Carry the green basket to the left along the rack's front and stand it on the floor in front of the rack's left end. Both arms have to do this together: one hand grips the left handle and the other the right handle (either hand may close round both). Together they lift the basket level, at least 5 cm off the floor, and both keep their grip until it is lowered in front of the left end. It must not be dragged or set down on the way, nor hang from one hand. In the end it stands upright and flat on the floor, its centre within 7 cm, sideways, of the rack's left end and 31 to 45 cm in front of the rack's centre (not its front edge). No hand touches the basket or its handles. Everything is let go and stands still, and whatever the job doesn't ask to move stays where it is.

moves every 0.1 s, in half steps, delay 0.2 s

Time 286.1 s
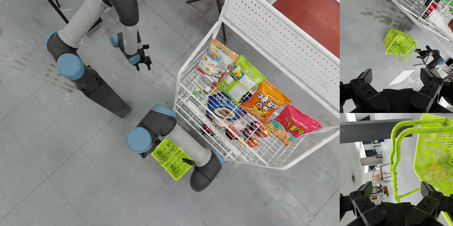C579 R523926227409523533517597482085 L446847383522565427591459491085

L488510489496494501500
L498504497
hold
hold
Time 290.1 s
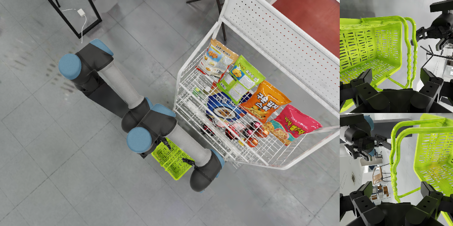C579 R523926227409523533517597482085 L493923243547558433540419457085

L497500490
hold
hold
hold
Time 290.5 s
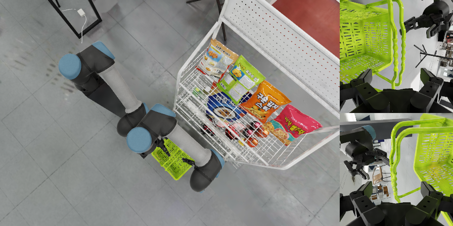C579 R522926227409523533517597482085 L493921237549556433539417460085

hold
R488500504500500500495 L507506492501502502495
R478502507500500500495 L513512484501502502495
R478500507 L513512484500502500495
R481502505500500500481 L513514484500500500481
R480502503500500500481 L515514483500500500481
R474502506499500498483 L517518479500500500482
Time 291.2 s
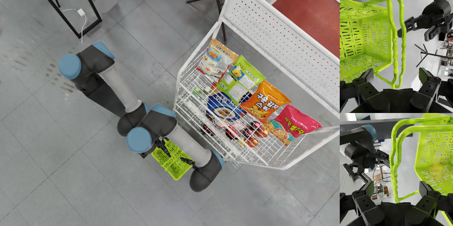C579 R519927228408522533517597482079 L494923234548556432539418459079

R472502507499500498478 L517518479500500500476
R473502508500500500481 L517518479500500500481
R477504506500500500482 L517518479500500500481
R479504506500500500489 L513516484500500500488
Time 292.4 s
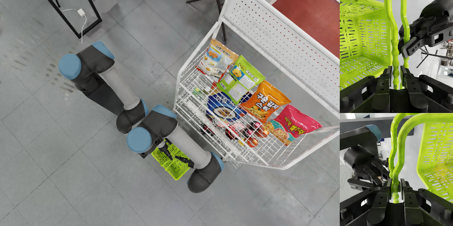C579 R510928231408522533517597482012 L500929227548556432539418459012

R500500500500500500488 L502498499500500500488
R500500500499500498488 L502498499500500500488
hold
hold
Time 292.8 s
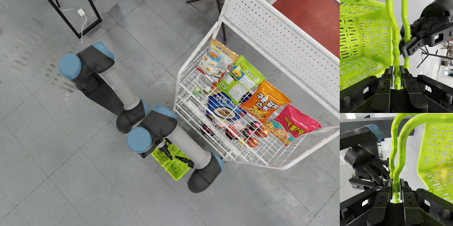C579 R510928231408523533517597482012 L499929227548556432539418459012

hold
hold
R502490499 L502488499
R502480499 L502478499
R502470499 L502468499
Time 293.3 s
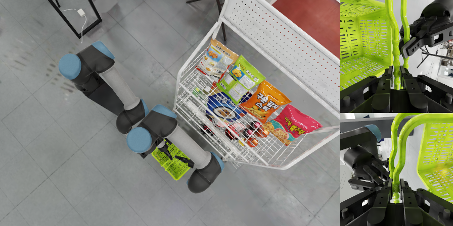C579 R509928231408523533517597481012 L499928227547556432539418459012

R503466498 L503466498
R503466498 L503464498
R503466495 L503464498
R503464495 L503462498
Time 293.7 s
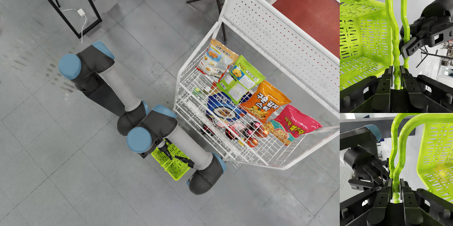C579 R509922232408523533518597481012 L499923228547556432539418459012

R505464496 L503464498
R503464498 L503462498
R503464498 L503462498
R503464495 L505462496
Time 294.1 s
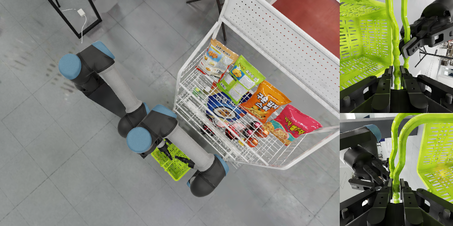C579 R509916232408523533518597482012 L499917228547556432539418459012

R503476495 L505476496
R505490496 L505488496
R503496498 L503494498
R503496498 L502496499
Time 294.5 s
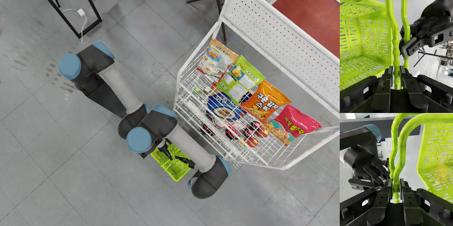C579 R510913231409523533518597481012 L499914227547556432539418459012

R502496499
R503498498 L503496498
hold
hold
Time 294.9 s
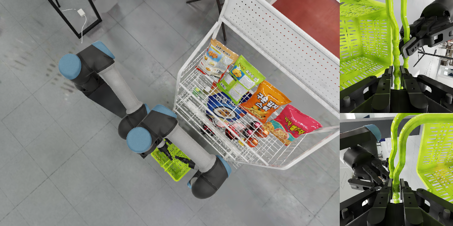C579 R510913231409523533518597481012 L500914227548556432539418459012

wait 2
R499498506500502500490 L499498508
R497496512500504500490 L497496515500504500490
R496494521500508500490 L497494525500508500490
R496494527500510500490 L497494528500510500490
R495494529500510500490 L495494532500510500490
R495494529500510500490 L495494532500510500490
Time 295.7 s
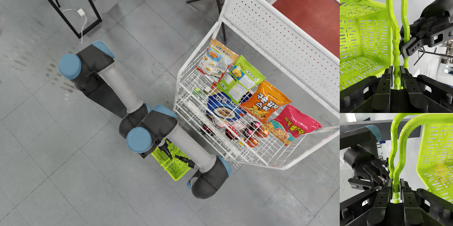C579 R509912234410523537517597481012 L499913231545556430538418458012

R494492528500510500490 L495492532500510500490
R497496518500508500490 L496494521500506500490
R495496519500506500490 L496496521500506500490
R495498522500508500490 L496498524500506500490
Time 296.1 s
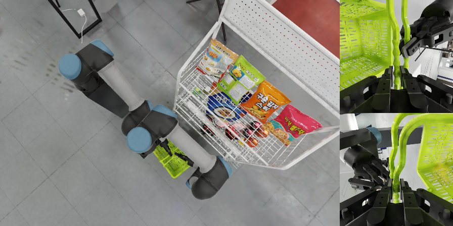C579 R508911239412523542516597480012 L498912236541556428535418455012

R491496530500510500490 L492496532500510500490
R492496529500510500490 L492494532500510500490
R494496528500508500490 L494494531500510500490
R493498526500508500490 L492496529500508500490
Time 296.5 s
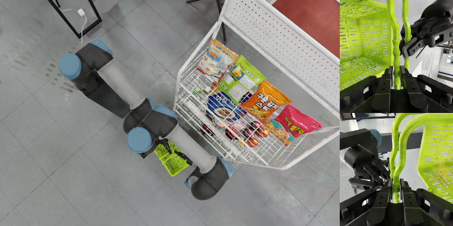C579 R507910244415523547515597479012 L497911242537556426533418453012

R491498527500510500490 L491498530500508500490
R490498529500510500490 L491498530500508500490
R491498530500510500490 L492498532498510501490
R491500530500510500490 L492498532498508501490
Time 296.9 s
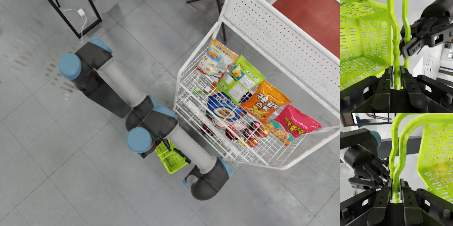C579 R506910249417523551514597479012 L495911247533556424530418452012

R495500519500506500490 L493498521
R492500519500506500490 L493500521500506500490
R490500523500506500490 L492500522500508500490
R487500531500510500490 L488500530500510500490
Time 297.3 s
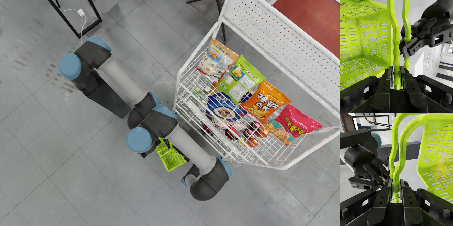C579 R505910252419523555513597478012 L494911252530556423528417451012

R487500531500508500490 L488500530500508500490
R487502528500508500490 L488500530500508500490
R485502530501508502490 L488500530500508500490
R484502531501508502490 L485500530500508500490
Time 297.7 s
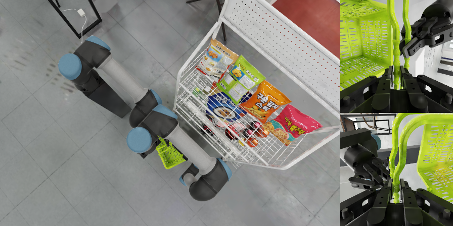C579 R503909257422524558512597477012 L493911256526556421526417450012

R483500534501508502490 L485502530501506502490
R483500534500508500490 L485500530501506502490
R484502531500508500490 L487500528500508500490
R482502532500508500490 L484500528500508500490
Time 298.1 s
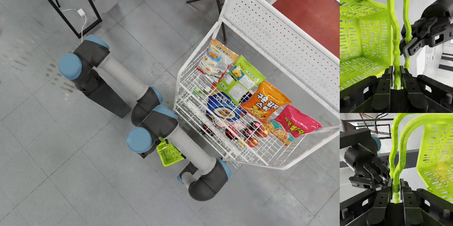C579 R501909261425523561511597477012 L490911262523556421524418448012

R482502532501508502490 L482502529498508501490
R479500535501508502490 L481504531500506503490
R481500533501508502490 L481502531500508503490
R478500533501508502490 L479504532501506502490
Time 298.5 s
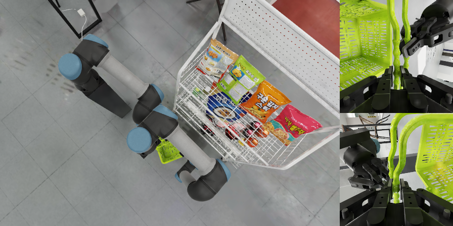C579 R499910267428523565510597476012 L488910267519556419521417448012

R484500525 L486502521
R483502524 L485502520500504500490
R481500528500504500490 L483504524500506500490
R477500532500506500490 L478504530500506500490
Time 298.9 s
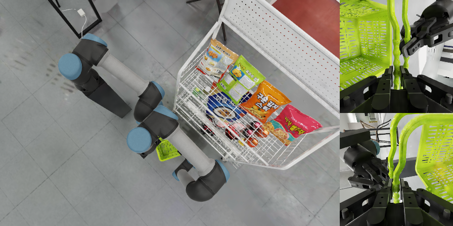C579 R497910270430523567509597476012 L486910271517556419520417447012

R478500533500508500490 L480504529501506502490
R477500532501506502490 L478502527501506502490
R477500532501506502490 L477502529501506502490
R477500532 L476502527
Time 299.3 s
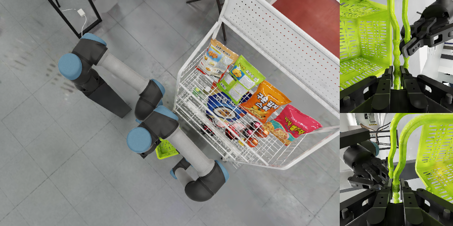C579 R494910274432524569509597476012 L483910276514556419517418446012

R475500533501506502490 L476502527500504503490
R475500533 L476502527498506501490
R474498531501506502490 L474502528498506501490
R474498531 L476502527
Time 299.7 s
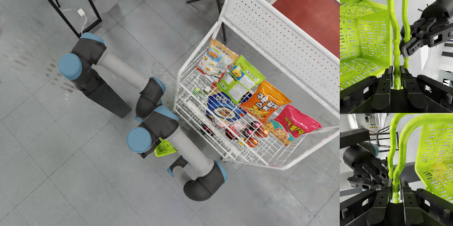C579 R490910279434523571508597476012 L479910281512556418516418446012

R472498532501506502490 L473504527501504502490
R472500532 L473504527
R471498531 L473504527
R474498528500504500490 L474502526498504501490
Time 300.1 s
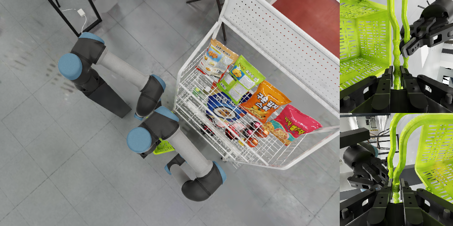C579 R486910284436523573507597476012 L475910286510556418514418445012

R472498530 L472504525
R470498529 L470504527
R468498531 L469504525
R467498529501502502490 L469504525501502502490
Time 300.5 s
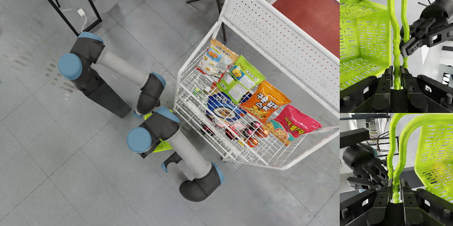C579 R483910287437524574507597475012 L472910289508556417513417446012

R468498528 L469504525
R468496528 L467504523
R468496528 L469504522
R467498526 L467504523
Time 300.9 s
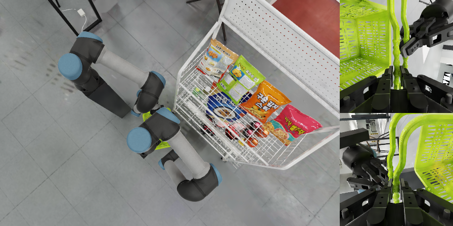C579 R478910291438524574507597475012 L468910293508556417513417445012

R467498526501502502490 L466504525
R469496525 L468504521
R469500525 L468508521
R469504525 L467510519
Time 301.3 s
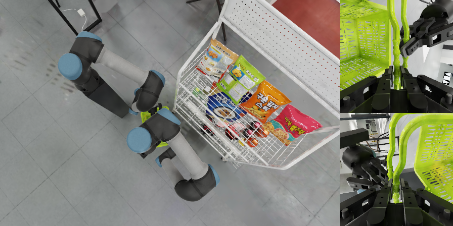C579 R473910294438524575506596475012 L463910297508556417513417445012

R467506526 L465512520
R467506523 L467512519
R469506522 L468512518
R475514520 L473520514
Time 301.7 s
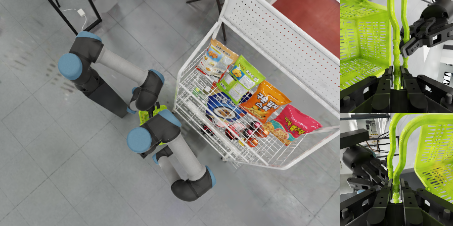C579 R469911298438524575506596474012 L458911300508556418513417445012

R480522516 L479528512
R483528514 L482534509
R483528514 L482534509
R484526512 L483530508
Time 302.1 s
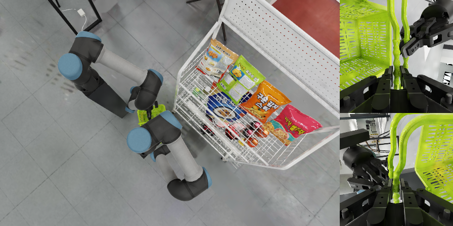C579 R465916300438524575506597475012 L455916302508556418513417445012

R487528510 L487532506
R493530508 L490534503
R495532507 L494536502
R495532507 L494536502
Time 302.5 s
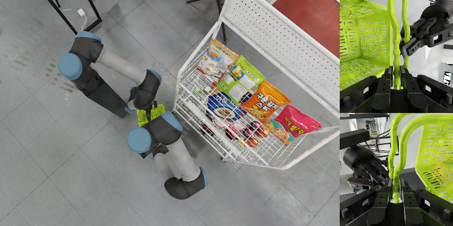C579 R464920300438524575506597475012 L453921303508556417513417445012

R495530507501498502490 L494536502
R495526507 L494532502
R495522507 L494526502
R495514507 L494518502
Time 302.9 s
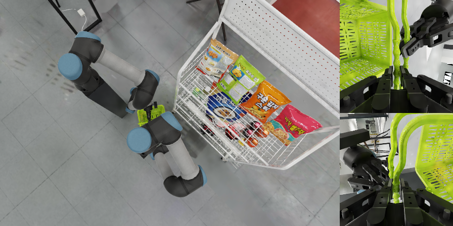C579 R464926301438523575506597475012 L453927303508556417513417445012

R495510507 L494514502
R497504505502500499538 L494508502501500502538
R497502505502500499538 L494506502501500502538
R497500505500500500538 L496504501501500502538
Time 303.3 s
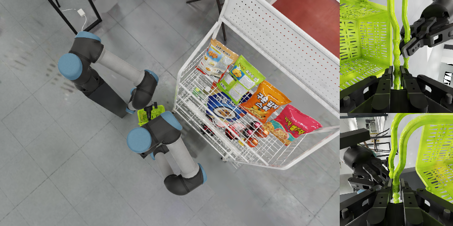C579 R464928301438523575506597475018 L453929303508556418513418445017

R497500505501500502527 L496502501498500501528
R497500505501500502515 L494502499498500501516
L494502499498500501505
L497502500
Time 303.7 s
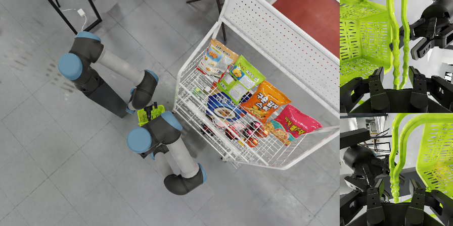C579 R463928301438523575506597476050 L453929303508556417513417445050

hold
hold
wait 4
R502492493500500500520 L496492508500500500520
R503484485500500500520 L494484515500500500520
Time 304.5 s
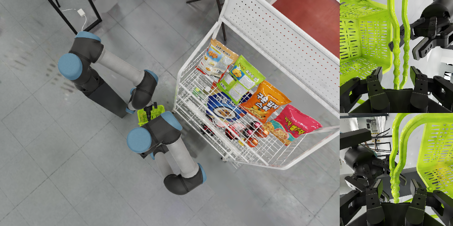C579 R463928301438522575506597476051 L453929303507556417514417445050

R505476478499500498524 L496476521500500500524
R507476477499500498512 L499474521500500500513
R507474477499500498505 L501472520502500499505
R507476477 L499472518
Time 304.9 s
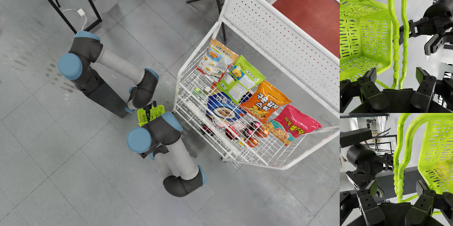C579 R464924298438523575506597475075 L451925307507556417514418445074

R506474475 L501472517
R508476475 L501474520
R508476475 L501474520
R507476477 L501472520
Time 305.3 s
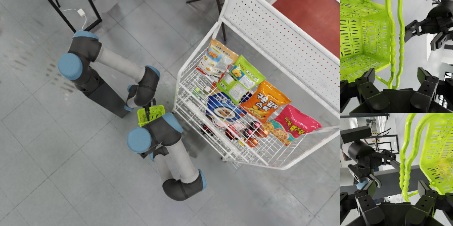C579 R465920295438523575506597475075 L450921310507556418514418445075

R505484483 L503480510
R503492490 L505490503
R502500496 L506498498
R501500494 L504498499
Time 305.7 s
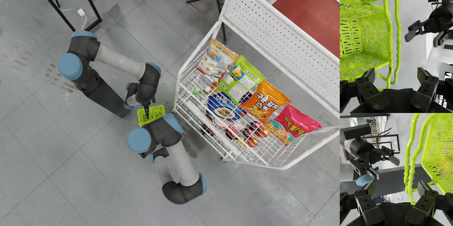C579 R465917293438523575506597475075 L450918312507556418514418445075

R502500496 L504498499
R502500496 L504498499
L504498499
hold
hold
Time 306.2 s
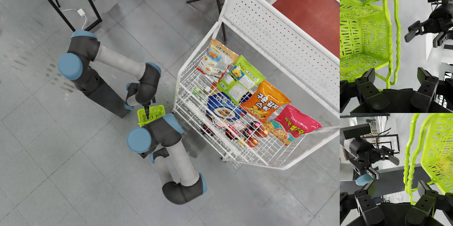C579 R466917292438523575506597475075 L450918312507556418514418445075

hold
hold
hold
hold
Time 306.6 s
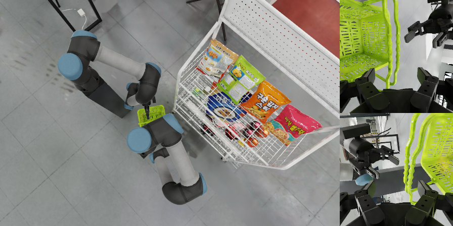C579 R466917292438523575506597475075 L450918312507556418514418445075

hold
hold
hold
hold
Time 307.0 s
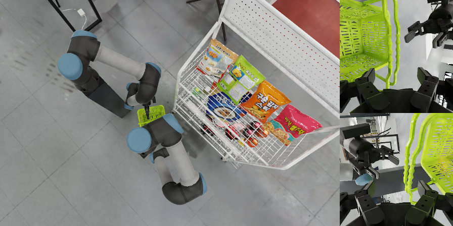C579 R466917292438523575506597475075 L450918312507556418514418445075

hold
hold
hold
hold
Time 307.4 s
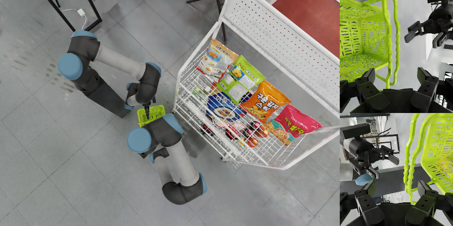C579 R466917292438523575506597475075 L450918312507556418514418445075

done
